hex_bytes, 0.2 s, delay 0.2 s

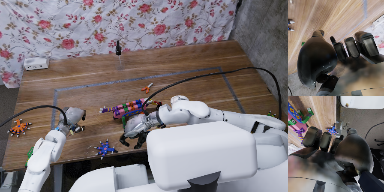R -53 900 439, -11 94 -31, 91 -4 -42, 22, tips 2 -155 237, 3 -184 238, 9 -149 145, 31 -152 139, 49 -153 126. L -289 944 582, 7 96 27, -15 -26 96, 27, tips -32 153 226, -31 189 223, -17 158 128, 3 162 122, 21 171 111. Camera 1060, 0 78 62, 100 0 0

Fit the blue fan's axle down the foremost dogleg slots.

800800800800800800BDE8008008008008008008008008008008008008008008007156F98008B07EC8BCAF0800800800800800800800800800800800800800800800
